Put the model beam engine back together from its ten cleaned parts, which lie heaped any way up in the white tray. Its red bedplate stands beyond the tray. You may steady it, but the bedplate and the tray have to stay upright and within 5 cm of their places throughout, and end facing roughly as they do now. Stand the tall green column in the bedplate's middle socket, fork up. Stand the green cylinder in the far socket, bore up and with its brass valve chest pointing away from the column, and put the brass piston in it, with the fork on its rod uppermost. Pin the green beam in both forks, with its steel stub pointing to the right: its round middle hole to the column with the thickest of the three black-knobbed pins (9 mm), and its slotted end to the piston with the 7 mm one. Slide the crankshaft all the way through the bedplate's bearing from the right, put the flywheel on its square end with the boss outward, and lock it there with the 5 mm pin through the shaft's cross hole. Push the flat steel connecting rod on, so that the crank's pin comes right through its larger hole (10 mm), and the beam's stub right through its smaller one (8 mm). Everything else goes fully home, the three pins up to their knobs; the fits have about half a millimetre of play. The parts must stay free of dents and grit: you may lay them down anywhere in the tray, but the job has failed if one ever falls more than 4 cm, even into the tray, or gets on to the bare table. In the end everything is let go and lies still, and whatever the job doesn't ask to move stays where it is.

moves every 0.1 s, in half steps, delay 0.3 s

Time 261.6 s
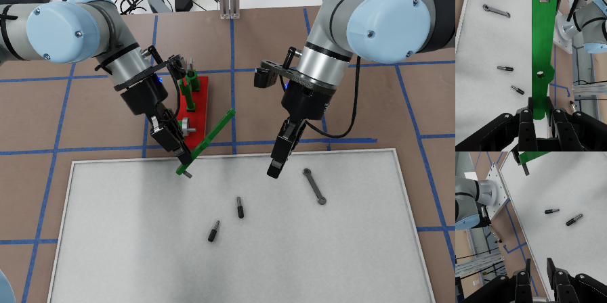C566 R515646302466571438534570562025 L475650313552556436508422438020

L485496629418444478490
L479502631423446482490
L473510630427448484490
L468516624433452486490
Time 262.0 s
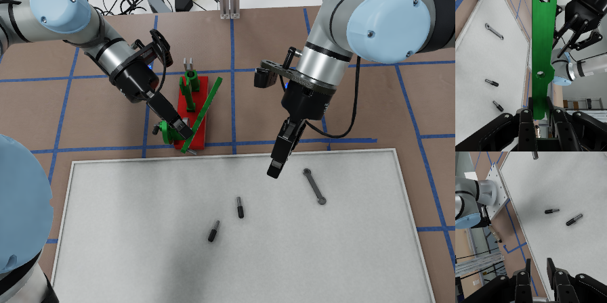C566 R515646302466571438534570562025 L475648326572525436509404473020

L467520615440456489490
L468522602449462490490
L470522588456468494490
L474522570466476495490
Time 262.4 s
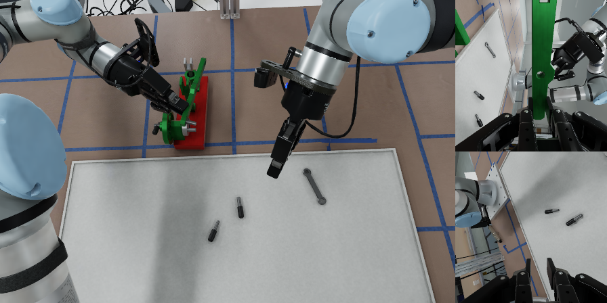C566 R515646302466571438534570562025 L472649341586502449505400504020

L482518550475482496490
L488512531483490497490
L493508517490494500490
L496506508
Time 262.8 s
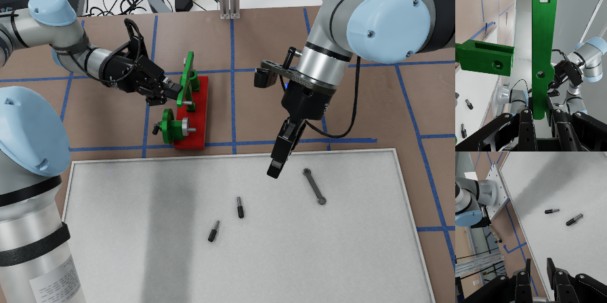C566 R515646302466571438534570562025 L469651352591492460501402521020

L498504504
L498504501
hold
hold
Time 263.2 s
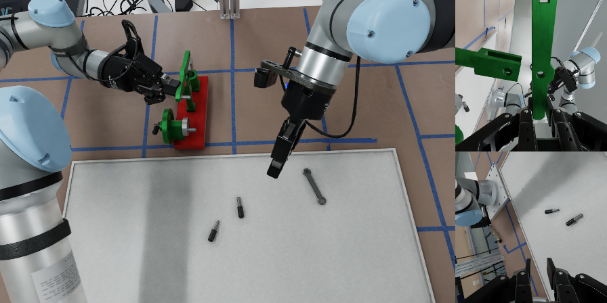C566 R515646302466571438534570562025 L468652354592490463500403525020

hold
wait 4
R500504500
R499512498501500494500
R496526495503502488500
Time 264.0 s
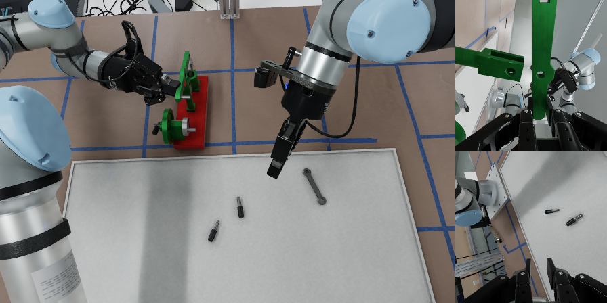C566 R515646302467571438534570563025 L468652354592490463500403525020

R493544493506506481500
R490562490510510473500
R486576488514514465500
R483586487518518460500
R479596485524522455500
R478602486528528453500
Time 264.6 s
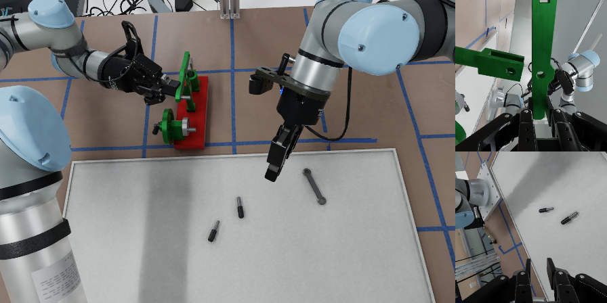C566 R514653301473577442544564564025 L468652354592490463500403525020

R475604486532534452500
R472602485538540453500
R469598485542544455500
R469592485545548460500
